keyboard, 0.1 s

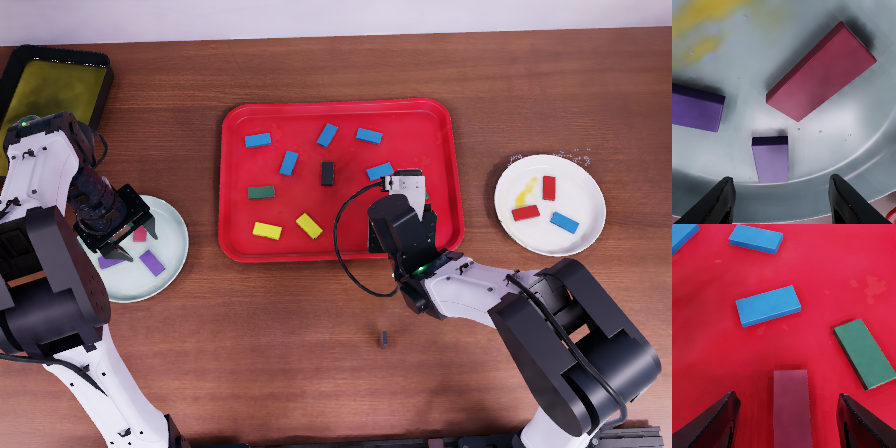R 97 864 367, -5 64 76, 100 2 5, 45. L -311 858 299, 24 95 -20, 73 -4 68, 46. Camera 902, 0 93 36, 100 0 0

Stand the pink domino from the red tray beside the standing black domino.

-
